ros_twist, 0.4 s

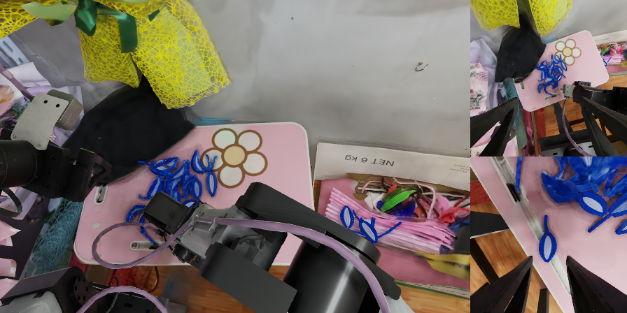R 162 175 326, 6 22 -97, 96 -28 0, 48. L 206 314 628, 47 -10 -88, -19 -98 1, 89. Camera 61 -2 1030, 41 17 -89, 19 -98 -10

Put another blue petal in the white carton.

right_twist: {linear: {x: 0.001, y: 0.002, z: -0.011}, angular: {x: 0.00, y: 0.00, z: -0.05}}
right_gripper: {position: 0.049}
left_twist: {linear: {x: 0.000, y: 0.000, z: 0.000}, angular: {x: 0.00, y: 0.00, z: 0.00}}
left_gripper: {position: 0.089}
